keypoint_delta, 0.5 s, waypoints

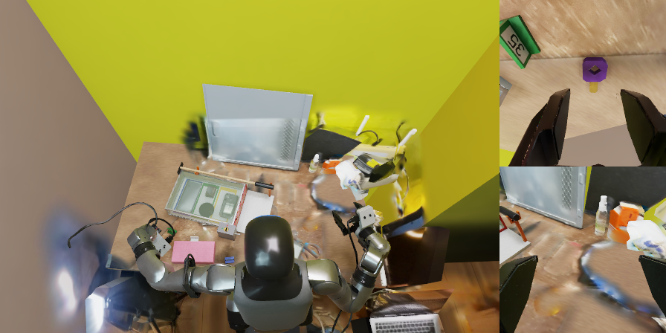R 303 965 385, -39 30 87, 92 4 40, 82. L -400 1108 338, -23 95 22, -66 1 -75, 43. Camera 1156, -2 87 50, 100 2 0

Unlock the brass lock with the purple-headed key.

L493541507503500501496500495
